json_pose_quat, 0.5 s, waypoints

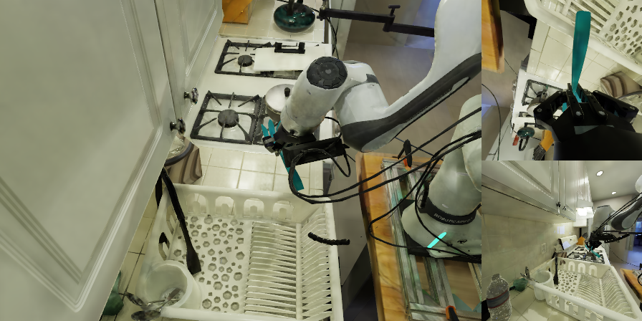R 428 -71 183, 18 -29 -94, 90 44 3, 14. Camera 447 557 852, 9 -65 -75, -99 -14 0
{"arm": {"position": [0.428, -0.071, 0.183], "rotation": [0.154, 0.523, 0.834, -0.078], "gripper": 0.014}}

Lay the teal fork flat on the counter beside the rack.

{"arm": {"position": [0.387, -0.122, 0.144], "rotation": [0.122, 0.564, 0.813, -0.071], "gripper": 0.000}}
